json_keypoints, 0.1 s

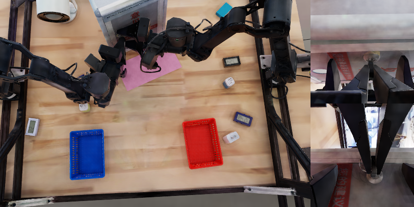R 122 55 136, 20 98 -5, 1 5 100, 75. L 107 58 139, 94 -35 0, -1 -1 100, 5. Camera -247 -25 848, 21 -1 -98, -6 -100 0
{"right": {"points": [97.7, -62.5, 141.9, 121.5, 52.6, 88.4, 122.2, 57.2, 183.8]}, "left": {"points": [-5.1, 99.6, 138.6, 107.3, 57.7, 151.4, 107.5, 58.0, 126.9]}}

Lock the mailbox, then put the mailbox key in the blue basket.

{"right": {"points": [104.1, -63.4, 144.4, 132.2, 51.4, 91.9, 132.9, 54.7, 188.4]}, "left": {"points": [-22.0, 93.9, 140.2, 88.5, 47.3, 150.8, 88.7, 47.5, 130.8]}}
